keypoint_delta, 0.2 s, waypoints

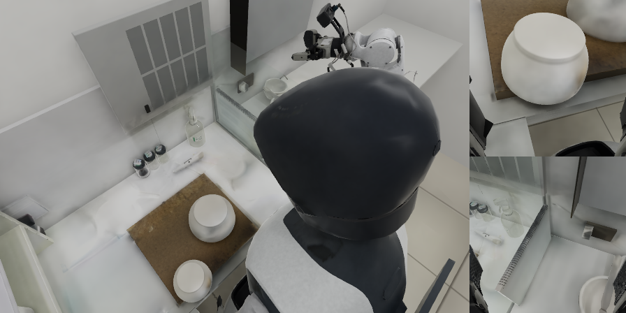R 205 465 777, -88 24 42, 43 1 90, 120. L -105 853 72, -38 16 91, 90 -16 40, 115. Camera 951, 0 81 58, 100 0 0

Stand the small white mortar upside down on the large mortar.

L499502505508530498493462504
